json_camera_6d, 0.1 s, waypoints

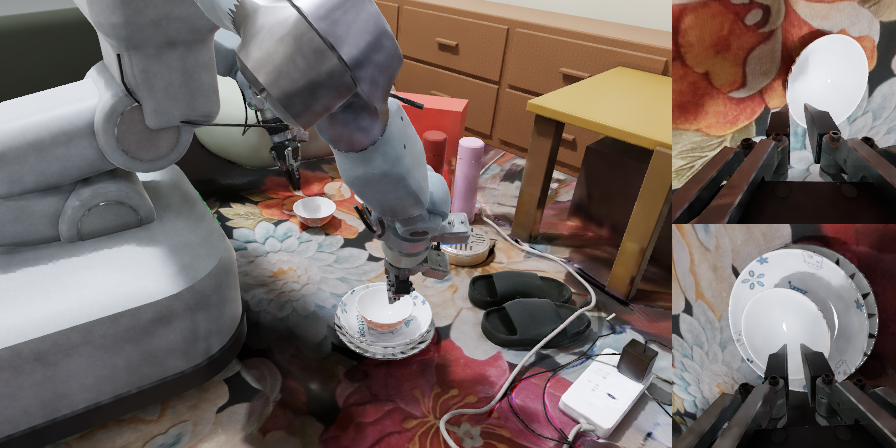R 102 136 998, -4 58 81, 6 81 -58, 13. L -104 -98 1421, 28 92 29, 70 1 -71, 14. Camera 758, 0 -85 -53
{"right": {"position": [0.102, 0.136, 0.998], "rotation": [0.997, -0.022, 0.068, 0.057, 0.814, -0.578], "gripper": 0.013}, "left": {"position": [-0.104, -0.098, 1.421], "rotation": [0.654, -0.402, 0.641, 0.704, 0.014, -0.710], "gripper": 0.014}}

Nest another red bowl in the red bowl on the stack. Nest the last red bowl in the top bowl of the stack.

{"right": {"position": [0.102, 0.116, 1.031], "rotation": [0.998, -0.027, 0.063, 0.058, 0.819, -0.571], "gripper": 0.013}, "left": {"position": [-0.104, -0.098, 1.422], "rotation": [0.659, -0.401, 0.636, 0.698, 0.011, -0.716], "gripper": 0.014}}
